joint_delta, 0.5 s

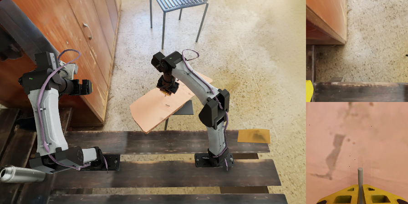R joints 37 119 121 -90 0 68, 314 -61 23, 1 2 -100, -52 -85 -2, 3. L joints 14 77 97 -84 7 11, 269 346 148, 45 -1 -89, 2 -100 2, 94. Camera -123 12 749, 47 0 -88, -2 -100 -1

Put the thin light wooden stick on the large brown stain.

R499485520487499499497
